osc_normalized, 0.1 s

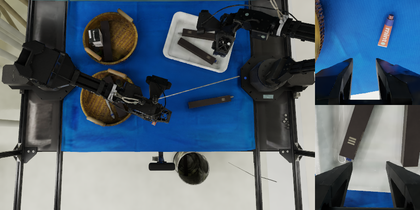R 119 -230 117, 2 11 -99, 98 -21 0, 38. L -163 39 101, 1 4 -100, -28 -96 -4, 25. Camera -235 11 958, 12 -1 -99, 0 -100 1

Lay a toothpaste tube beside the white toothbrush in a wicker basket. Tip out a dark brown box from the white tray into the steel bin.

[0.099, 0.005, -0.018, 0.044, -0.012, 0.013, -0.11, -0.014, -0.044, -0.042, -0.004, 0.001, -0.076, 0.26]
